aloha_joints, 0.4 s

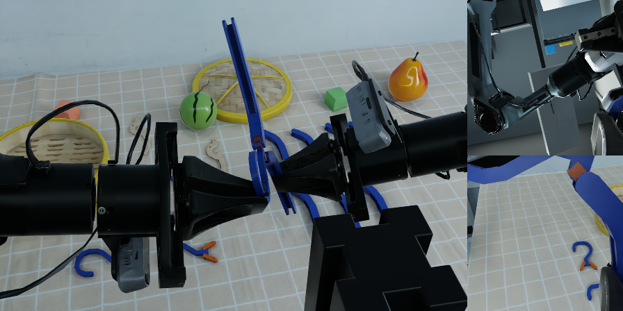R joints 17 76 -47 82 59 -107, 237 -37 253, 16 93 -32, 98 -18 -2, 12. L joints -22 63 -47 -84 67 -69, 150 21 326, 0 -98 -17, 97 -4 23, 7. Camera -111 76 647, 70 -11 -71, -16 -99 0
[-0.389, 1.097, -0.829, -1.468, 1.163, -1.199, 0.07, 0.301, 1.323, -0.816, 1.438, 1.026, -1.867, 0.12]

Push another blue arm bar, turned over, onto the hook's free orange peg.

[-0.378, 1.120, -0.815, -1.427, 1.120, -1.229, 0.00, 0.338, 1.288, -0.818, 1.463, 1.087, -1.855, 0.00]
